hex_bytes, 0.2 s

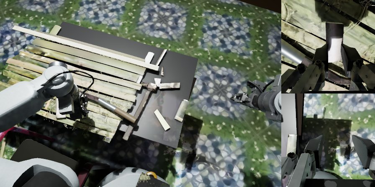R 409 796 304, -8 92 38, 93 20 -31, 46. L -259 855 284, 0 100 0, -98 0 -18, 21. Camera 914, 0 92 39, 100 0 0

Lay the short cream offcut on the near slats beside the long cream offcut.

80080080080080080086B7D08E38EC7FA7FA7F7FFF
